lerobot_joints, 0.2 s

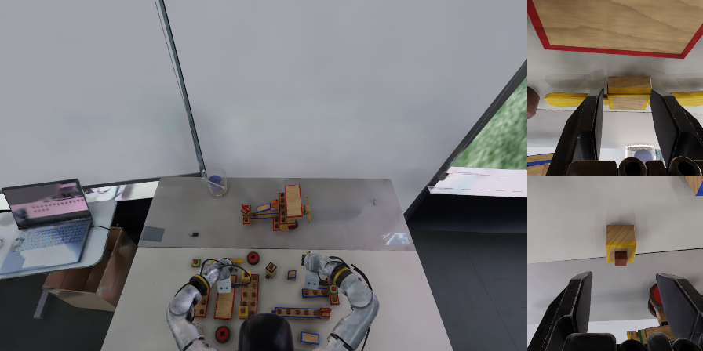R joints -98 -64 104 9 -33 -28 42, 371 -183 88, 49 -9 -87, 19 98 1, 44. L joints -73 48 -77 25 62 -34 -36, 388 148 19, 51 -1 -86, -1 100 -1, 31. Camera -67 -1 1086, 65 -1 -76, -3 -100 -2
{"right_j1.pos": -97.8, "right_j2.pos": -63.5, "right_j3.pos": 104.1, "right_j4.pos": 8.9, "right_j5.pos": -33.1, "right_j6.pos": -28.1, "right_j7.pos": 42.1, "right_grip.pos": 55, "left_j1.pos": -73.5, "left_j2.pos": 48.0, "left_j3.pos": -76.8, "left_j4.pos": 24.6, "left_j5.pos": 62.4, "left_j6.pos": -34.4, "left_j7.pos": -35.8, "left_grip.pos": 38}

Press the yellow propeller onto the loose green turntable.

{"right_j1.pos": -97.8, "right_j2.pos": -63.5, "right_j3.pos": 104.1, "right_j4.pos": 8.9, "right_j5.pos": -33.1, "right_j6.pos": -28.1, "right_j7.pos": 42.1, "right_grip.pos": 56, "left_j1.pos": -73.3, "left_j2.pos": 47.9, "left_j3.pos": -76.9, "left_j4.pos": 24.3, "left_j5.pos": 62.3, "left_j6.pos": -34.2, "left_j7.pos": -36.6, "left_grip.pos": 0}
